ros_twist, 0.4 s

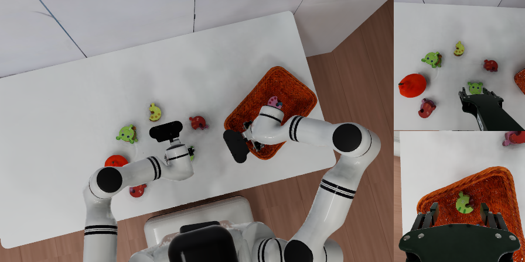R 307 -230 145, 0 -1 -100, 98 22 0, 62. L 313 6 67, 13 1 -99, 2 -100 0, 63. Camera 198 -24 1417, 13 -3 -99, -22 -97 0

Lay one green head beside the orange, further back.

right_twist: {linear: {x: -0.001, y: -0.025, z: -0.019}, angular: {x: 0.00, y: 0.00, z: -0.01}}
right_gripper: {position: 0.063}
left_twist: {linear: {x: -0.008, y: -0.027, z: -0.029}, angular: {x: -0.01, y: 0.00, z: -0.02}}
left_gripper: {position: 0.063}
